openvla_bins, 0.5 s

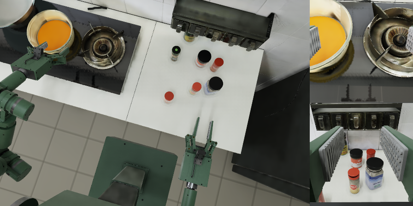R 181 74 811, 26 -92 31, 96 26 -4, 41. L -404 -236 926, 21 -62 76, 97 25 -7, 85. Base. Camera 1135, 0 -16 -99

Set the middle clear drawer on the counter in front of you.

128 128 128 128 128 128 121 128 128 128 128 128 128 255 148 134 128
